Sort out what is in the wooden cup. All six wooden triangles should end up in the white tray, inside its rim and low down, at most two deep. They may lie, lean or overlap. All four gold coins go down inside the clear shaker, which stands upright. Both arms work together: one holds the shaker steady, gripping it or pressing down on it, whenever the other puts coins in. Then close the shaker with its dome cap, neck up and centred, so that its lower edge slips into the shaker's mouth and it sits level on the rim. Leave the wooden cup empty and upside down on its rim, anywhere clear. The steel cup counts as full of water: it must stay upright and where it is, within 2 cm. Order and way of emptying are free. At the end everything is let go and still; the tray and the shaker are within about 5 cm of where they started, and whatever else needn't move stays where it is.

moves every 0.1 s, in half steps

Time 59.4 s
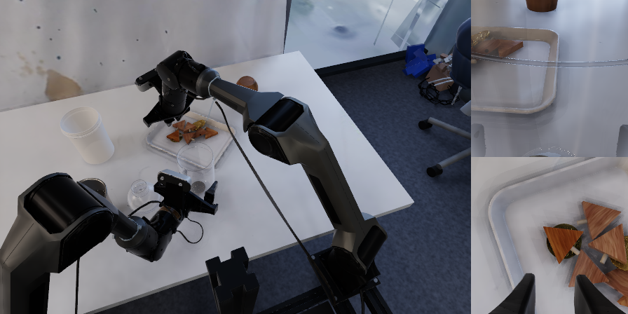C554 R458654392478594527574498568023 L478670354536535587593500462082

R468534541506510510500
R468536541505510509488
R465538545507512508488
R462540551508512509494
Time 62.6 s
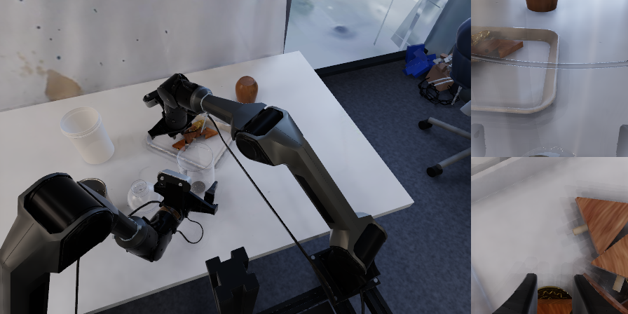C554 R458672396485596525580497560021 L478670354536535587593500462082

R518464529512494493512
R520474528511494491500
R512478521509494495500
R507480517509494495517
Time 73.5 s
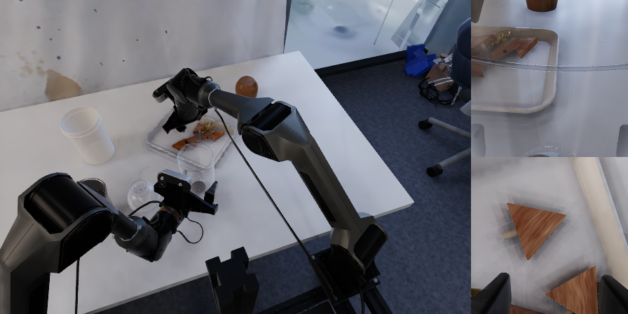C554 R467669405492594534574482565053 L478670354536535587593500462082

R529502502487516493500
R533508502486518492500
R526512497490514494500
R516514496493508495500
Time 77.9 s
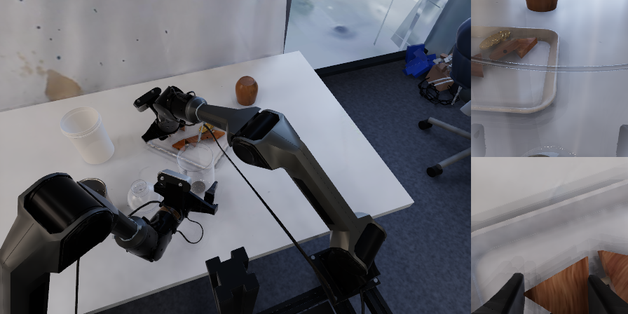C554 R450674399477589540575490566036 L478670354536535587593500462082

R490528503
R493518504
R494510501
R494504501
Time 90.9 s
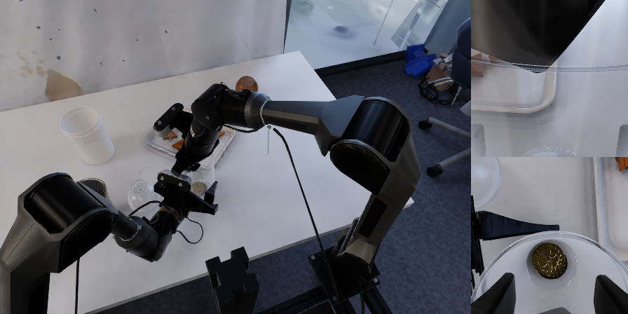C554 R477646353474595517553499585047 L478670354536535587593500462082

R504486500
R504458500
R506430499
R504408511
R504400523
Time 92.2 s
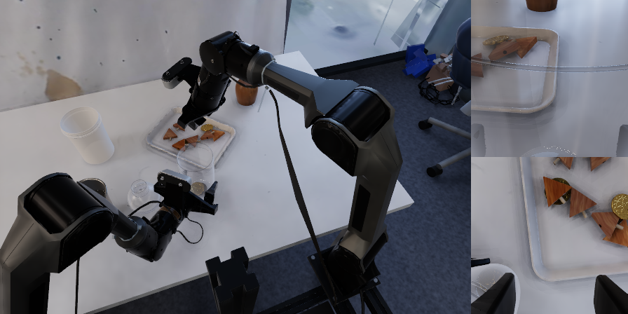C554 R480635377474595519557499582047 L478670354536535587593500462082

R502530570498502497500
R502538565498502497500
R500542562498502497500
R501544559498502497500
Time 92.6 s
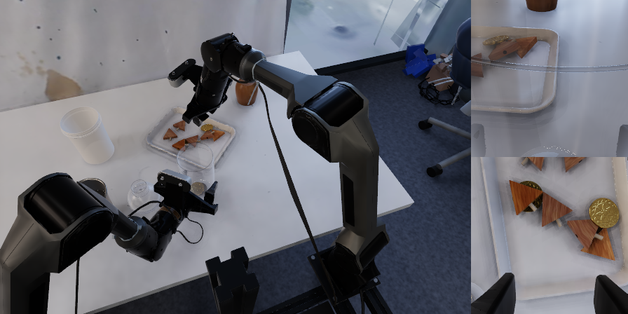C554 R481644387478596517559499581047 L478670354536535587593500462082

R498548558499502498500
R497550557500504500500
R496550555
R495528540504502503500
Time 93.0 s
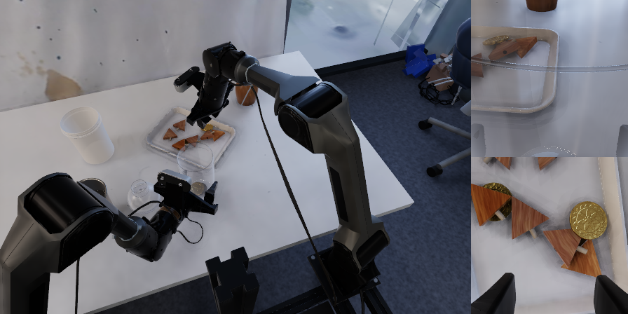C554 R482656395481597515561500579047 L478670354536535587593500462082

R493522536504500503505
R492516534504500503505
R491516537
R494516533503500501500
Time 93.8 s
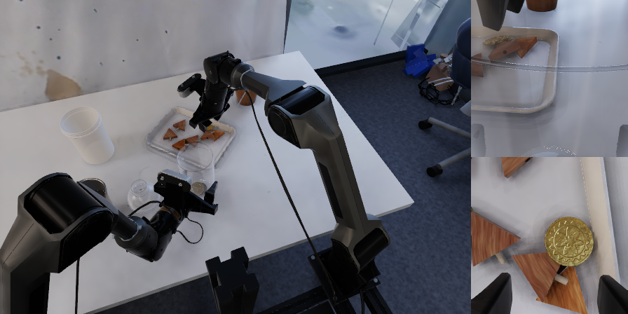C554 R482666401482598514562500579052 L478670354536535587593500462082

R495496519
R494496522
R495494519
R494490517
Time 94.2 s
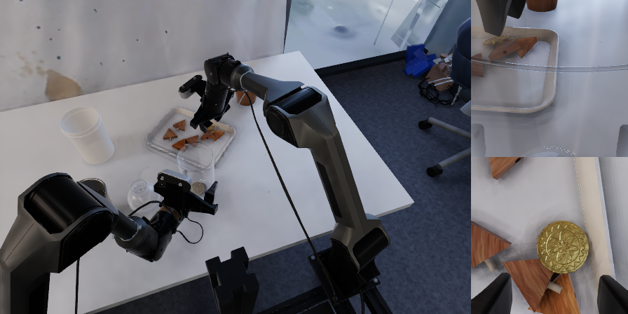C554 R482669403483598513562500578052 L478670354536535587593500462082

R493486513
R492482511
R492480511
R492480511
R492480511
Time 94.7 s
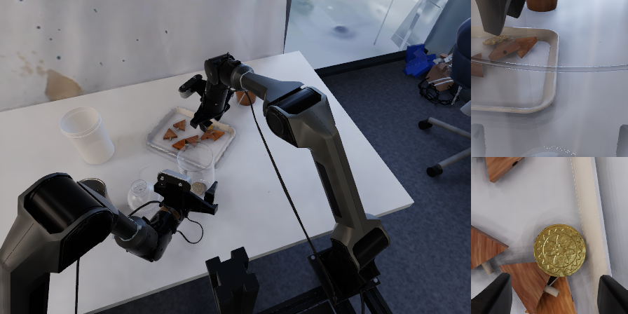C554 R482669404483597514562500578052 L478670354536535587593500462082

R495484507
R497490504
R498494501
R498494501
R498494501
R498496501
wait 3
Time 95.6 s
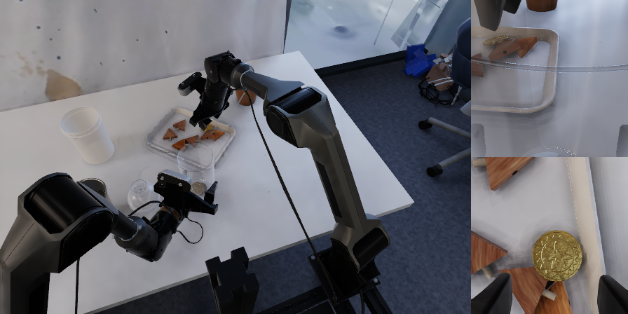C554 R482667405481597515562500579052 L478670354536535587593500462082

R498500501499510498500
R497504502500520496500
R495508503499532494500
R496518500500540491500
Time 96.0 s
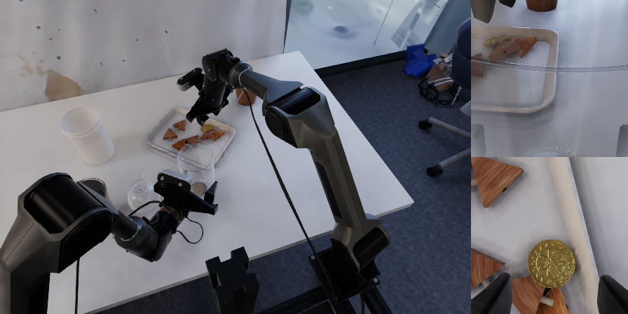C554 R481665407483597519571499571052 L478670354536535587593500462082

R497526499498544488500
R499530498498546488500
R499530498497546486500
R501528497498546488500
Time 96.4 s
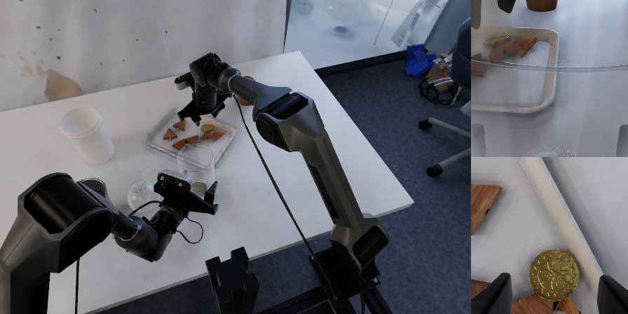C554 R479668407492597523585495552052 L478670354536535587593500462082

R503524496496538489500
R504522495497528490500
R506526494497514490500
R508530493498506492500
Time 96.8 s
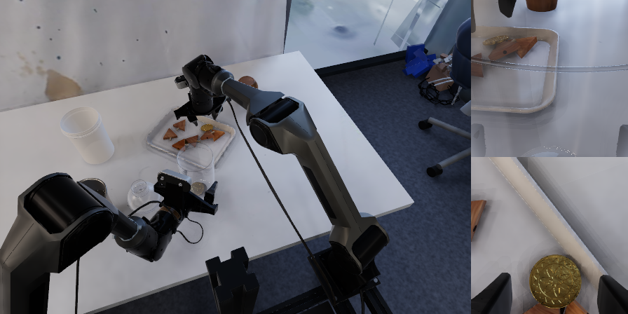C554 R478669408497597524592493539052 L478670354536535587593500462082

R507536492496502493500
R505538493497502495500
R505540493497502495500
R505540493497502495500
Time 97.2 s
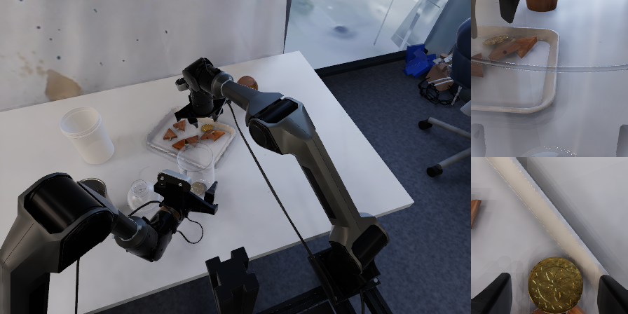C554 R478672408498597523592493538052 L478670354536535587593500462082

R505540493497500495500
R505540493499500494500
R505538493499500494500
R505532493497500495500
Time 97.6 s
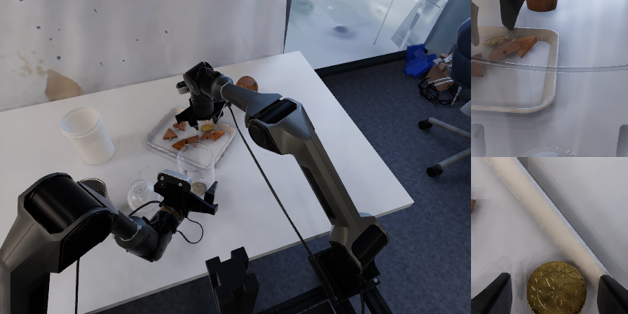C554 R478674408498597524592493538052 L478670354536535587593500462082

R504526491497500495500
R504524491497500495500
R504522491497500495500
R504522491497500495500
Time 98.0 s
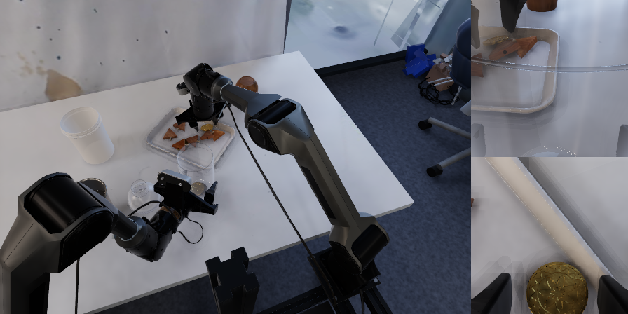C554 R479675408498597523592493538052 L478670354536535587593500462082

R505518493
R504512495500500496477
R503506498501500497477
R503502501499500498488
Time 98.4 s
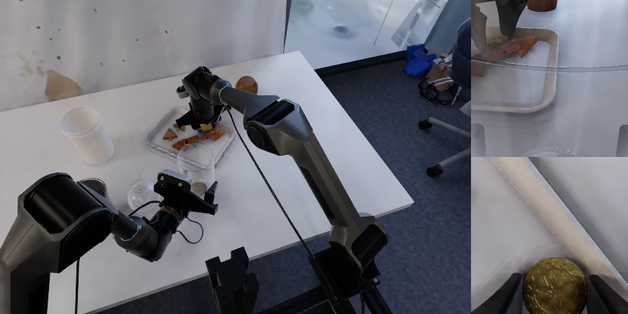C554 R479677407500597523592491538038 L478670354536535587593500462082

R502502499499500498492
R502500499500500500492
R502502499500500500491
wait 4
R500492500
R500484500
R500458496
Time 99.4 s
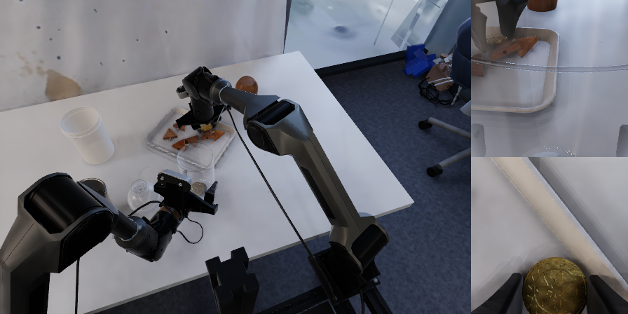C554 R479677407500597523592491538038 L478670354536535587593500462082

R501434493500496500490
R499402473503488505490
R493378456508480509490
R491366434510470513490
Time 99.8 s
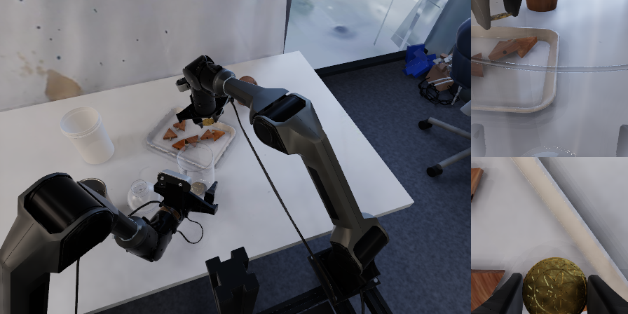C554 R481664402499597523590491543038 L478670354536535587593500462082

R486368423512466516490
R484374415510460517490
R482376411510460517490
R483382404507456517490
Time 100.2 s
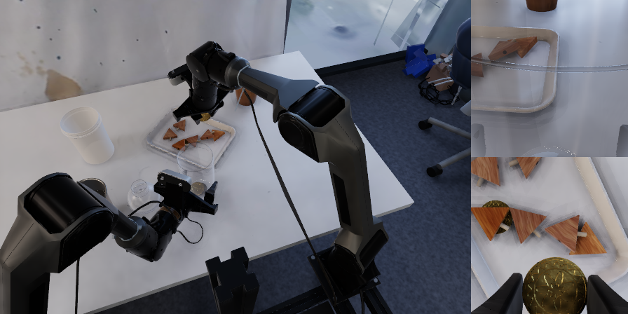C554 R480645389487596526580495560038 L478670354536535587593500462082

R485386400506454515490
R488410401504460511490
R490432405502464508490
R493450410498470505490
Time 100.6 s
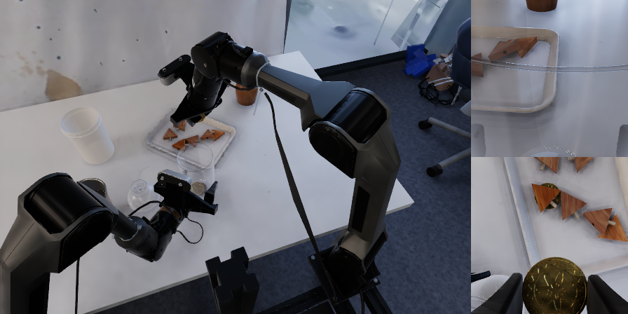C554 R479632374476594525566497575038 L478670354536535587593500462082

R493470410497476502490
R492484408496480500490
R493494405495484498490
R492502413495486498490
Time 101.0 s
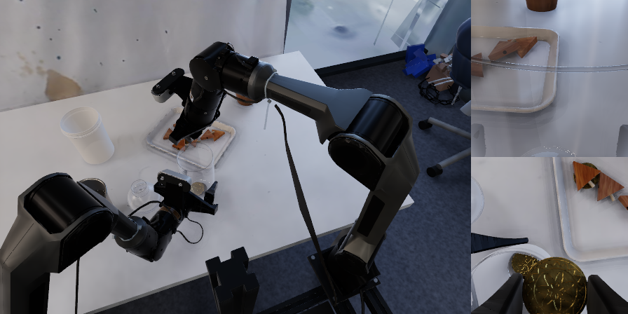C554 R478631360475595520557498582038 L478670354536535587593500462082

R494508423495490498490
R494514453496494500490
R496516484
R492524502
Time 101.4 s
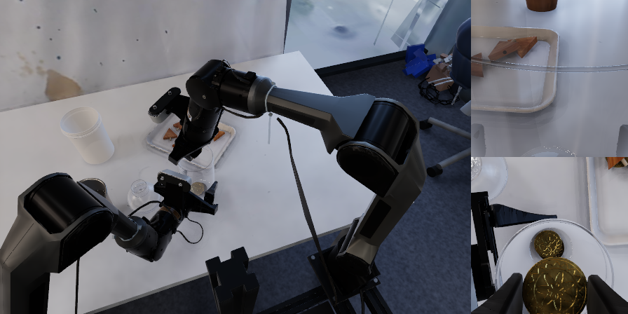C554 R478635352477596516554499584038 L478670354536535587593500462082

R491532508501500506490
R491548508501500506490
R492560507
R492550507
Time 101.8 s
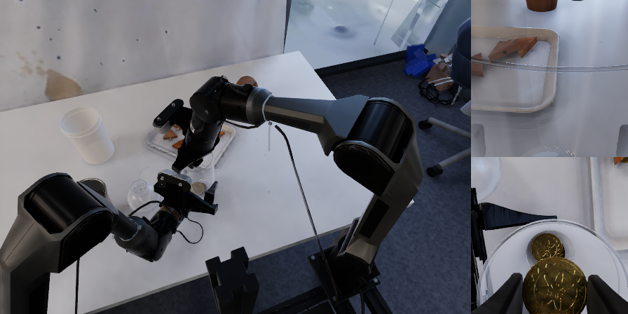C554 R478643353476596517554499584038 L478670354536535587593500462082

R491536505
R490514506
R491502505
R495500503499500503514
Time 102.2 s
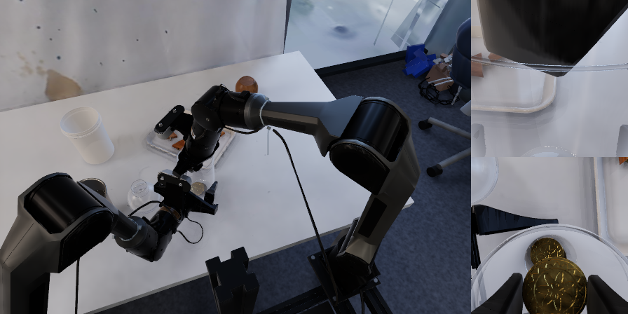C554 R478648353475595517554499584038 L478670354536535587593500462082

R497498502499500503510
R497498502498500501506
R503504498
R503504498
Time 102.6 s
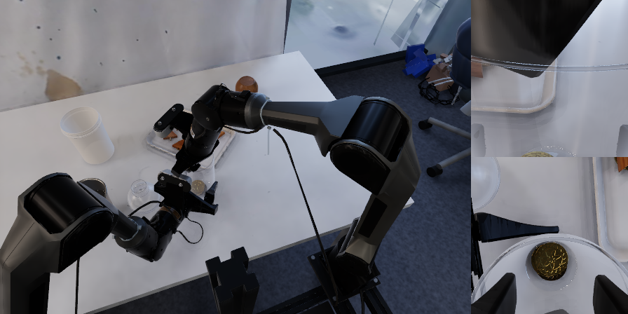C554 R477647354473595518554499584046 L478670354536535587592500462082

R502502499
R503490501
R503478501
R503446501
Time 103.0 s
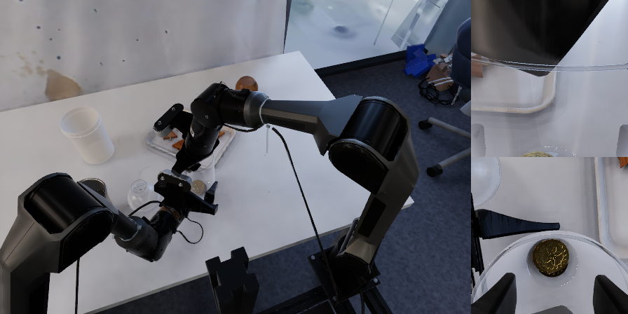C554 R477647353475595516554500584046 L478670354536535587592500462082

R501416502
R490400519506500506500
R481396536509498511500
R476420559511496512500
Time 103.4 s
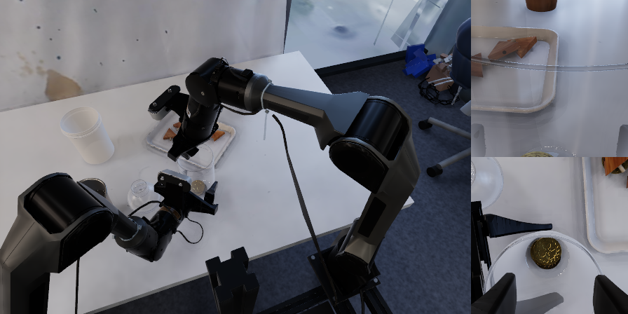C554 R477634356476596516554500584046 L478670354536535587593500462082

R470446574510494510500
R467470580508494509500
R465492581507492508500
R464504580507492508500
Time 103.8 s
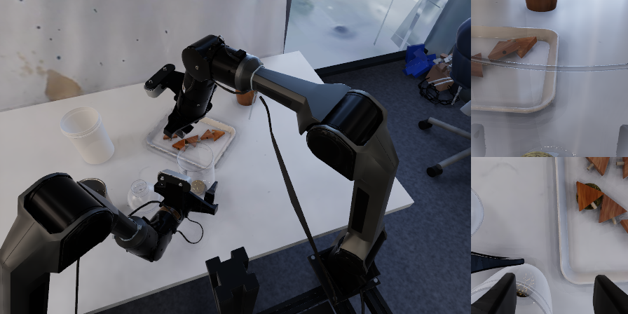C554 R472633369473595517551499586046 L478670354536535587593500462082

R463510578508490507500
R465520572507490505500
R465528568507488505500
R467534564505488504500
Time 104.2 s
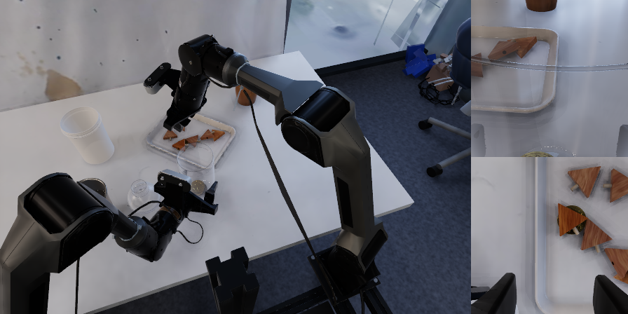C554 R469641380473595515546499589046 L478670354536535587593500462082

R469544554505488504508
R473550545505490504508
R473554538504490503505
R475528530507494505500
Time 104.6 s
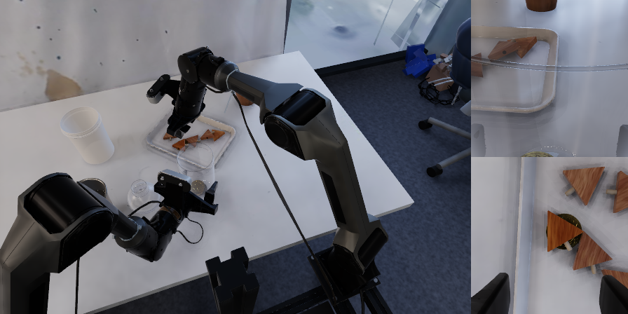C554 R467654385476596510541501591054 L478670354536535587593500462082

R478522526507494505508
R480518525508496507507
R480522525507496505500
R480520525506496506500
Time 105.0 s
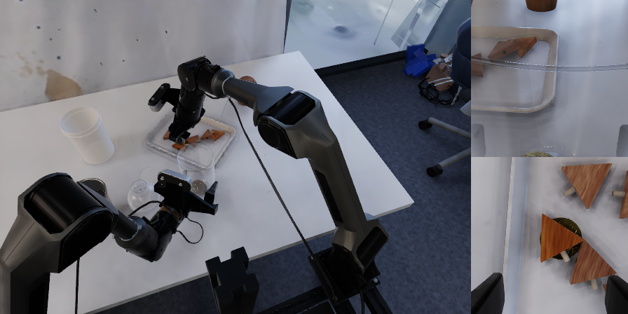C554 R466662387477597509538501593061 L478670354536535587593500462082

R480512522506496506500
R479502521507498508500
R481494520508498507500
R481490520509498509500
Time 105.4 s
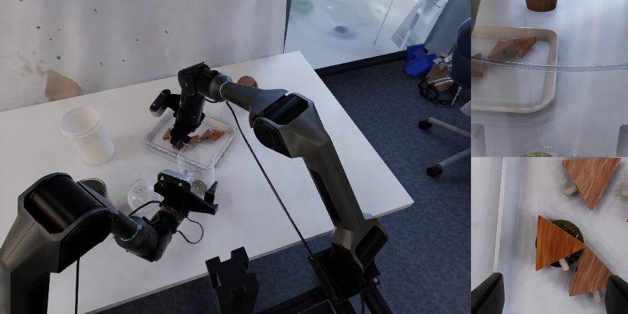C554 R466667388478597507536502593061 L478670354536535587593500462082

R481490520509498509500
R481492520508498507500
R480494518508500507500
R482490517507500508500
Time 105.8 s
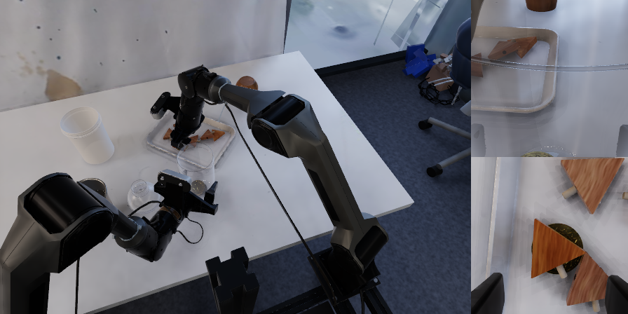C554 R465670388478597506535502594061 L478670354536535587593500462082

R484482516508500507500
R484476516509500509500
R483474514509500509500
R483474514509500509500
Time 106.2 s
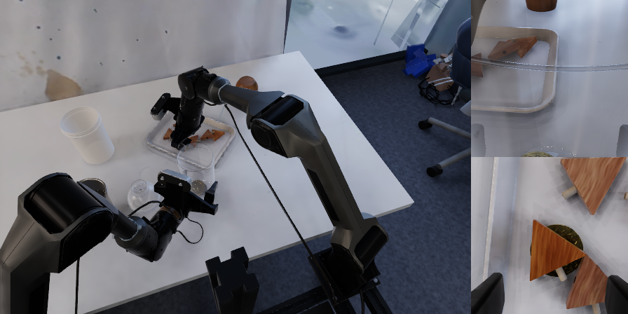C554 R465670389478597507535502594061 L478670354536535587593500462082

R483474514509500509500
R486476512507500508500
R489480509506500506500
R493484504
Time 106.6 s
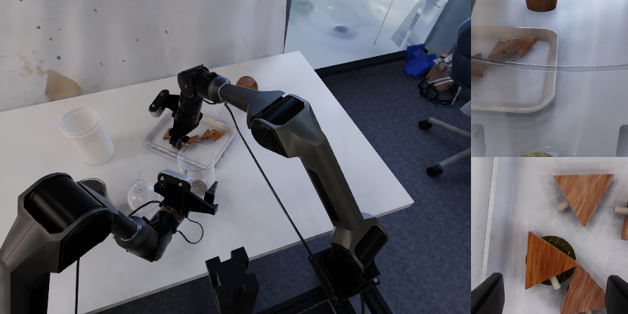C554 R464668390475596509535500594061 L478670354536535587593500462082

R497490502
hold
hold
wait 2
R496506500496502497500
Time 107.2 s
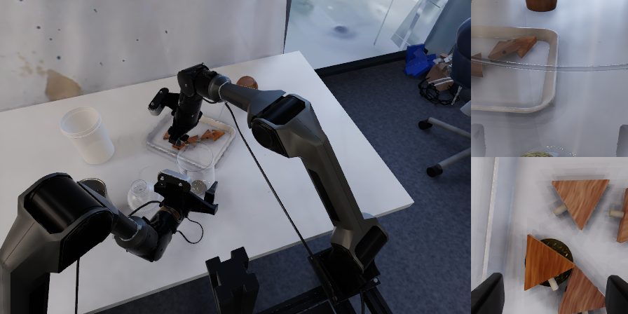C554 R463667391474596510535499594061 L478670354536535587593500462082

R492512502493506499500
R489520501489510497500
R492532498483512494500
R497536495484510493500
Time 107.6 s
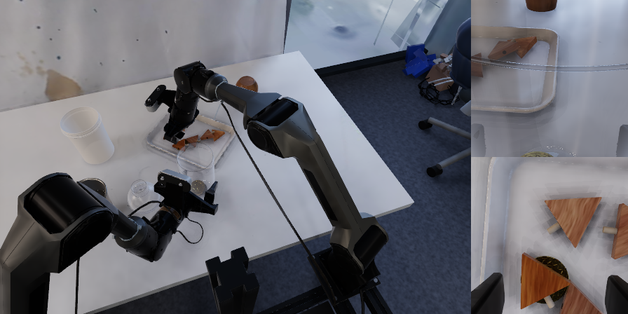C554 R460667393474596510538501592061 L478670354536535587593500462082

R502534492490506494500
R506536490493502495500
R505536493494502497500
R505540493495502496500
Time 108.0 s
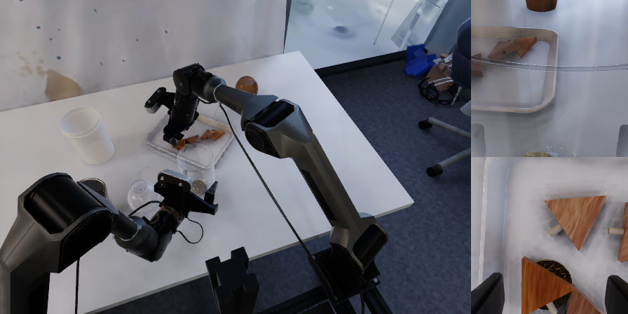C554 R460670393475596507540503592061 L478670354536535587593500462082

R507540492495502496500
R507540492495502496500
R507540492495500496500
R505540493495500496500
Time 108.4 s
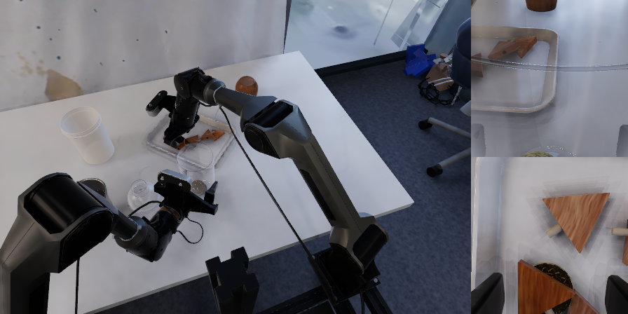C554 R460673393475596508541504591061 L478670354536535587593500462082

R505534493495500496500
R507528492495500496500
R507522492
R507520492
R507520492
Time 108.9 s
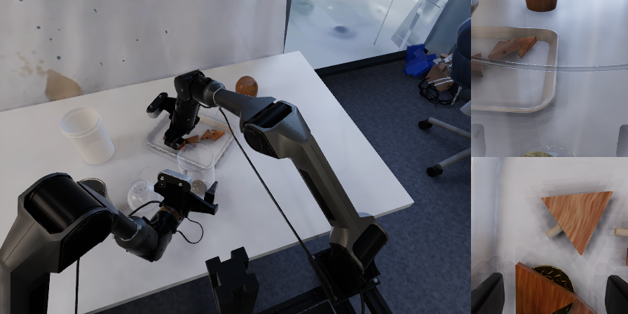C554 R460675393475597507541504591061 L478670354536535587593500462082

R507520492
R505518493496500497461
R503514494499500498461
R501506497499500498476
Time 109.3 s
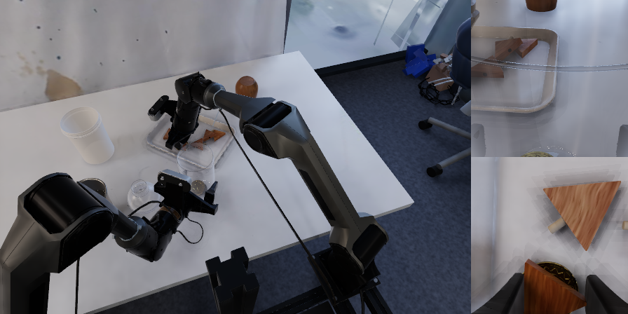C554 R461677392476597506541505591036 L478670354536535587593500462082

R499504498499500498488
R499502498499500498488
R501502497499500498488
hold
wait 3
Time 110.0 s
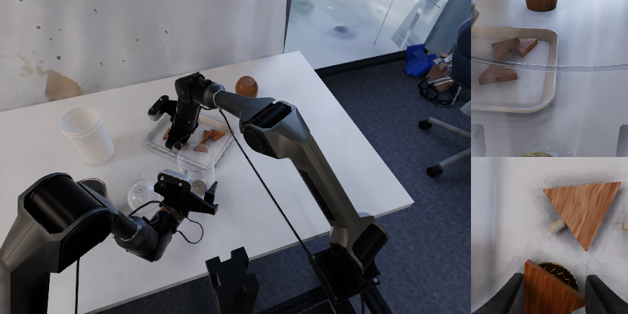C554 R461677392476597506541505591036 L478670354536535587593500462082

R502496499
R502490499
R500474500501502502490
R501458502
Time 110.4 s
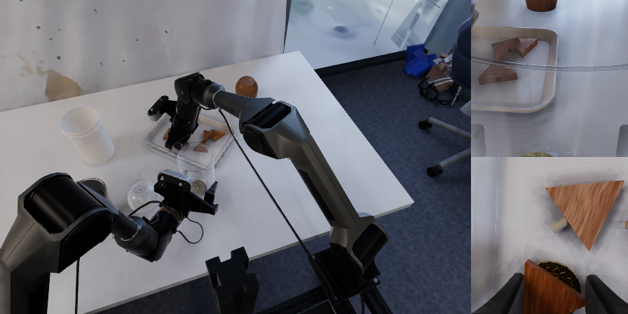C554 R461677392476597505541505591036 L478670354536535587593500462082

R508450514505506504490
R514444529507506505490
R525450553508508507490
R538462572507508505490
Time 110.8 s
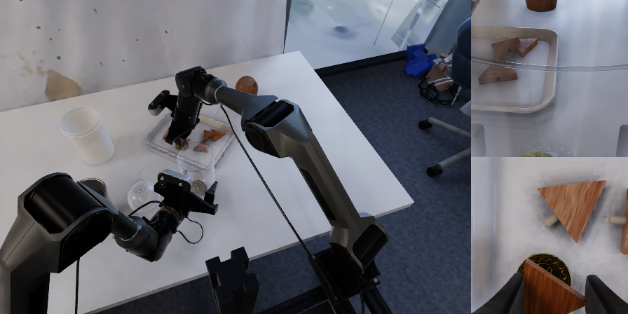C554 R462673393476597506543505590036 L478670354536535587593500462082

R546476578507508505490
R546490573506506503490
R535506554
R524516539
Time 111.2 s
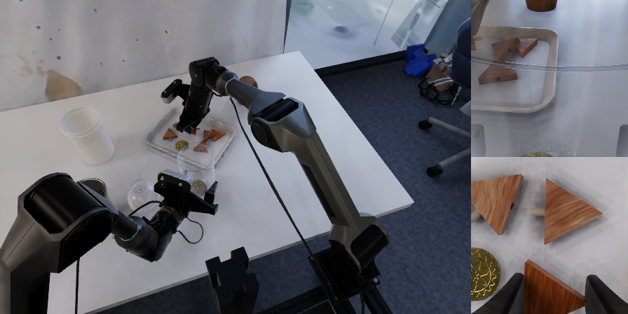C554 R469673404476597509547504588036 L478670354536535587593500462082

R514520524
R506520519
R501512518505500504490
R500508516505502504490
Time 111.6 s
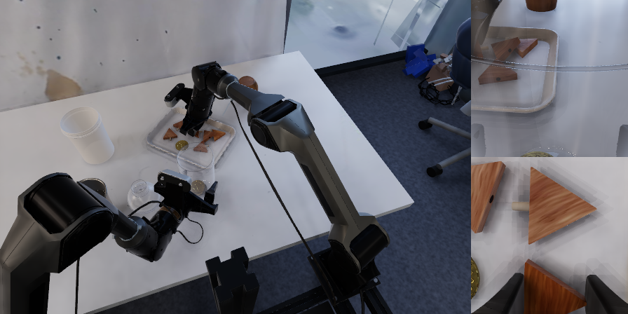C554 R470677405476597508546503589036 L478670354536535587593500462082

R502502512505502504490
R502498512
R504498511
R503500510
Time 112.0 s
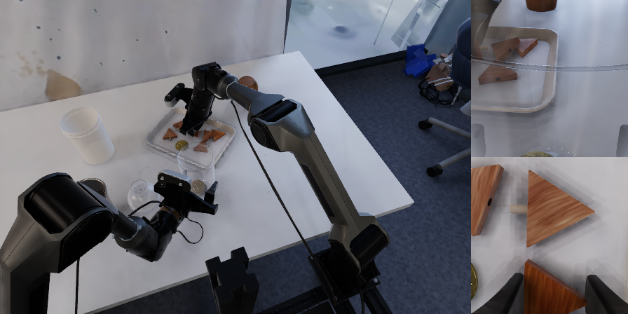C554 R470677405476597509546503589036 L478670354536535587593500462082

R503500510502500503515
R503498510502500503515
R505498509501502502510
R504496507
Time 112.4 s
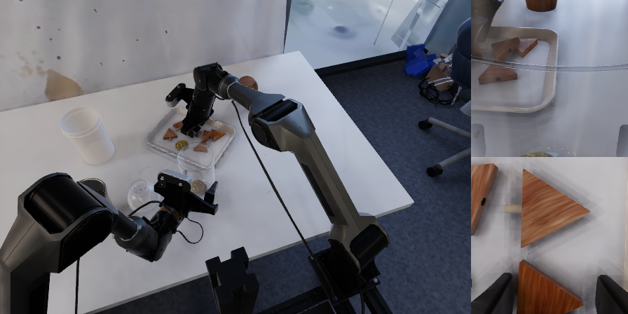C554 R470678406475596510546503589049 L478670354536535587593500462082

R500496504
R499496503
R498490501
R498484501
R497468499
R499452498
